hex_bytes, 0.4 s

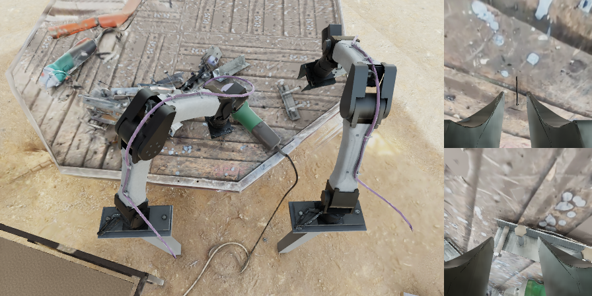R 300 797 694, -5 95 31, 26 31 -92, 50. L -26 837 487, -11 94 31, 95 1 31, 25. Camera 862, -1 89 46, 100 2 0

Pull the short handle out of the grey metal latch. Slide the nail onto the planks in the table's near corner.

8067F585B8087F085A6C7800800800800800800B82
